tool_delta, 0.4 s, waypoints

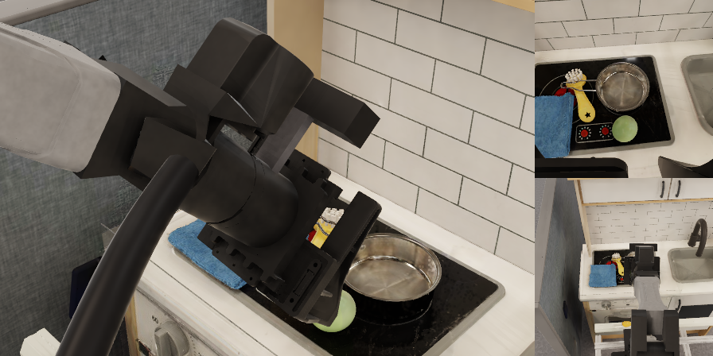R 21 427 476, 53 73 44, 64 0 -77, 74. Camera 502, 0 55 83, 100 0 0

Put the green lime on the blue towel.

R500498569500502500500
